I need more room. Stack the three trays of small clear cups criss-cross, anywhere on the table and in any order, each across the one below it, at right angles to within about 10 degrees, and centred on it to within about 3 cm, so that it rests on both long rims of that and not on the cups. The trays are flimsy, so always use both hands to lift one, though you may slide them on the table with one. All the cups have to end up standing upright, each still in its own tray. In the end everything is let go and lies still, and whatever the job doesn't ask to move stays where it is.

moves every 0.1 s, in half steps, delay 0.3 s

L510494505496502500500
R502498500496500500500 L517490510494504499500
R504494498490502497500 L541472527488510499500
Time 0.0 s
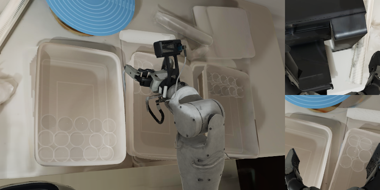C555 R594669344473561575594499534120e634660227 L453660295506556583600501492121e483649177

R504488500488502495500 L560464537480516498500
R504484500485502494500 L587446548476524499500
R508482501481504492500 L601440549472528499500e363470614
R510478501477504491500e520486575 L616436543474532501489e331426613
R512478501475504491500e627428608 L611448530473534505489
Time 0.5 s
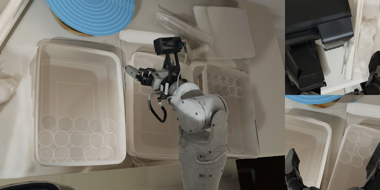C555 R595668343476567570594499534120e635659233 L463657299513567573599497484121e472648186

R518478500473504489493 L615456516475536509481
R536484498470504481493 L614456508477536512487e407370635
R536484500471506485489e602348597 L617458494480536514477e441372635
R540482502471506487493 L614458490484534516484
R542486500471506489486 L621460483486534519475
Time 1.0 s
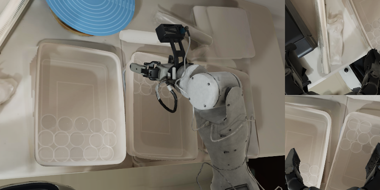C555 R596665341482584551595503530117e654645254 L493644305531582548590490458103e441630216

R542486499471508491489 L621462481488532521483
R551492493471510493478 L623466479491530523478
R555496494472512495484 L625470481493530525486
R566508489472512497468 L628486484495530524486
R574516484474510499476 L628498486500528522493
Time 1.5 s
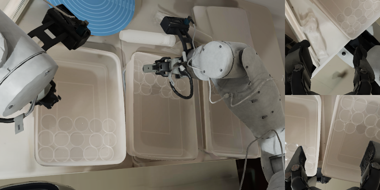C555 R604663338490596526597503525097e669616270 L524635300530592524576492435067e440602250

R580528482480512502464 L628520484502528516500e625448574
R580534482483512504476 L628532486505528511500
R583540481487510507475 L622552485510528503500
R583542481491510507487e529478459 L621564483513530495500
R583544481493508505492e526476461 L611580476509530489500e571522516
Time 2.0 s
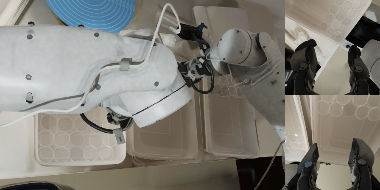C555 R621667334491600505599508515049e674605269 L557635295520597516557502418051e466584274

R585542481494508503500 L605586475510530485500e559530510
R582540483496508504500 L593592476512528481500
R581542480494506503500 L592596470511530477500
R574540482494506501500 L586602465507530475500
R568536485496506502500 L582604465507528473500
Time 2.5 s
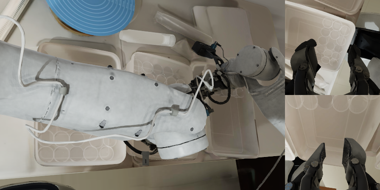C555 R640677330485599499599515509030e680601260 L586652291533592521535509407051e486589280

R558530484496506502500 L572602465505526472500e516592478
R552526485496506500500 L564598465503526474500e515590471
R539522490 L551580471498520478500
R531518491 L541566476498516482500
R521512492 L526544487499510488500
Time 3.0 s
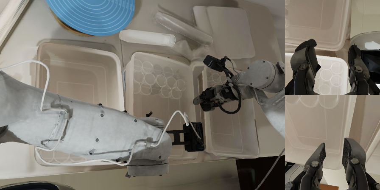C555 R655685327483599497598517505030e682600255 L606673285558580518514512402051e493606278

R515508494498502502500 L513532489501506494500
R508504497 L509514495
R504504498 L503506494
L502500496
hold
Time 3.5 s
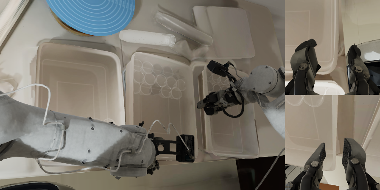C555 R662689325483598496598517503030e682600254 L616686281571570511504511401051e496617273

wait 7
R498510500 L502512500
R494520499 L502522500
R490542499 L510546503
R488560501 L518562504
R488562501 L520564504
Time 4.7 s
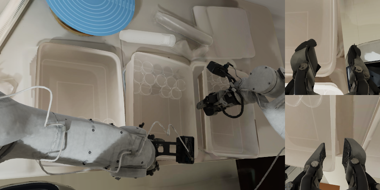C555 R662690325483598495598518503030e682601255 L616688280571569510503511401051e497619273

R492554501 L518556504e527538473
R496536502 L512538505e516532478
R498524500 L508526503
R500510502502502498470 L504510502498500500460
R500504502502502498470 L500502502498500500460
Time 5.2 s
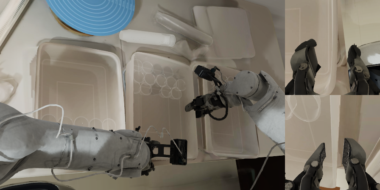C555 R659703325482598495598518503030e680605259 L620701281571570510502512401051e503625269

R500500500500500500482 L500500502500500500462
L500500502500498500481
L498500500500500500495
hold
hold
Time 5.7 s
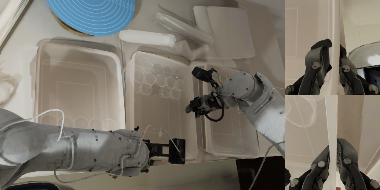C555 R659705325483598495598517502003e679606259 L621703282571570510503511401006e504627267

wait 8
R502492502 L500494498
R502486502 L500488498
R502470502 L500472498
R502456504 L502458500
R501436506 L502438500
R501424506 L502426500e479490508
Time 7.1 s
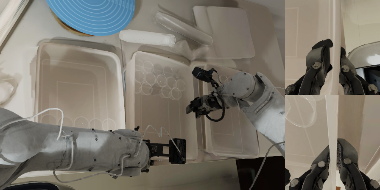C555 R659705325482598495598518502003e679606259 L621702281571570510503511401003e504626268

R501424506 L502426502e481494506
R502432504 L502434498
R500452504 L502452498
R499468506 L502468500
R502484504 L502484498
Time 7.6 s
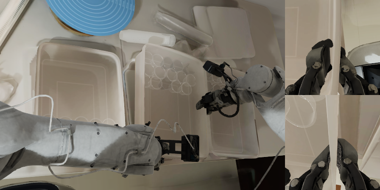C555 R659691325482598495598518502003e682601256 L621688282571570510503511401003e500623270

R502492504 L502492498
R502494504 L502496498
R502494504 L502496498
R502496504 L502496498
R502496504 L502496498
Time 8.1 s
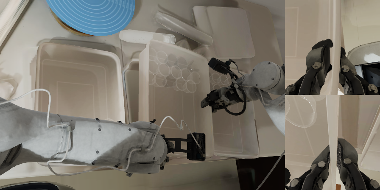C555 R659684325482598495598518502003e683599254 L621682282571570510503511401003e499622271

R502496502
R502496502
R502496502
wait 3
R498498496500502498498 L496500496
R497496492 L491500493498504496498
R490494479498508496498 L477502488499508494498
R483494468499512494498 L464504482499512494498
R472498457496516496497 L446504480498520498498
R465500450496520498497 L433504483500524500498
R453500449498526502497 L416506491504528504498
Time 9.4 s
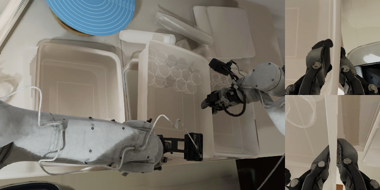C555 R657683322485599496599515498003e683598252 L618681281574567507500510401003e494621271

R445502446497528506498 L406506496505530509498e430478497
R441502447495528510497 L401506505507532511498e434476495
R439502449495530510497 L400508511509532511498
R434500455495530510497 L399508519511530513498
R433502453495530512497 L399510523510530515498
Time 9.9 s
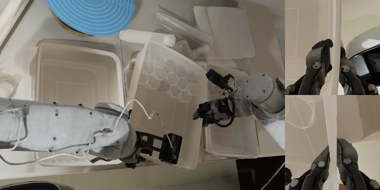C555 R647682311483598497596516476003e686593245 L599681279572569492478512403003e479616272

R430502454495530512497 L400510530512530515498
R428500456493530509497 L400510534513530513498e464468496
R432500463493526507497 L408510536511528513498e474468497
R435500467495524508496 L418510537509524513497
R441500472495522506496 L426510536509522513497
